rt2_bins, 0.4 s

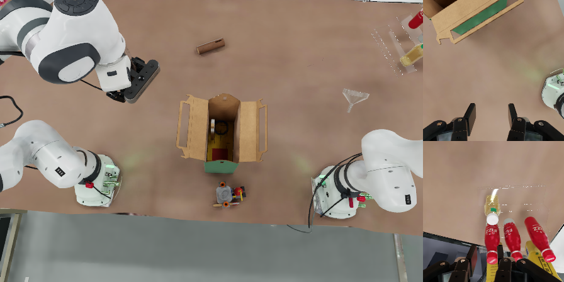R 582 -867 383, 14 -34 -93, 94 34 1, 32. L 193 270 413, 0 0 -100, -88 48 0, 48. Camera -145 23 1114, 26 0 -96, 5 -100 1

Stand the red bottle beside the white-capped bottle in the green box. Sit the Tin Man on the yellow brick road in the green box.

0 124 118 129 126 128 129 165 128 128 128 128 128 128 119
